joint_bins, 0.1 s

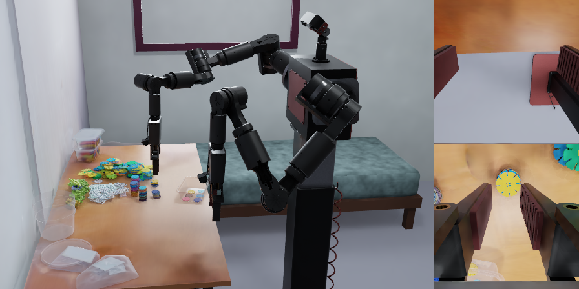R joints -12 81 53 -35 52 94 44, 573 -76 75, 3 0 -100, -9 -100 -1, 27. L joints 50 71 -95 -114 -48 141 -50, 383 458 146, 4 -1 -100, 0 -100 1, 86. Camera 514 1776 855, -10 -93 -34, -99 11 0

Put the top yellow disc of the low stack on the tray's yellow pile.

128 128 128 128 128 128 128 82 128 128 128 128 128 128 128 255
